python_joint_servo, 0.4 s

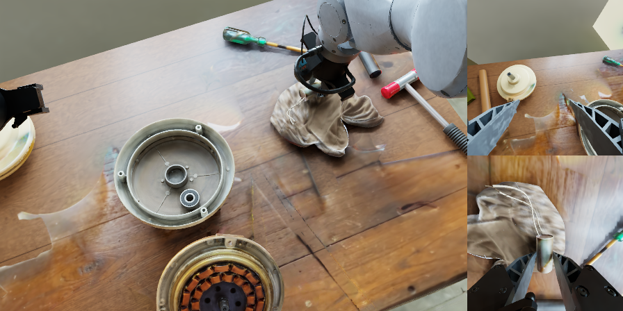R joints 15 -73 -91 -57 72 -14 37, 538 -330 41, 17 2 -99, 98 10 17, 25. L joints 6 -38 -13 -96 -135 51 58, 551 184 246, 52 -11 -84, -17 -98 3, 83. Camera 103 40 791, 43 -19 -88, -40 -91 0
right.servo_j([0.269, -1.274, -1.585, -1.000, 1.259, -0.246, 0.638])
right.gripper.move(0.025)
left.servo_j([0.104, -0.657, -0.225, -1.672, -2.355, 0.887, 1.013])
left.gripper.move(0.083)

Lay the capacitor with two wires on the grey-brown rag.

right.servo_j([0.253, -1.274, -1.582, -0.983, 1.263, -0.246, 0.639])
right.gripper.move(0.044)
